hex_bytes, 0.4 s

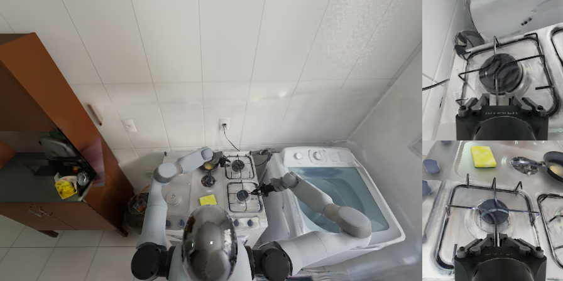R 275 1093 558, -64 76 13, -1 -18 98, 9. L 146 1087 802, 64 72 27, 0 34 -94, 30. Camera 1136, 0 72 70, 100 0 0

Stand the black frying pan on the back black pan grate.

81D80F65A8057FF7FBB2175D8283E28307FE7AEB1A
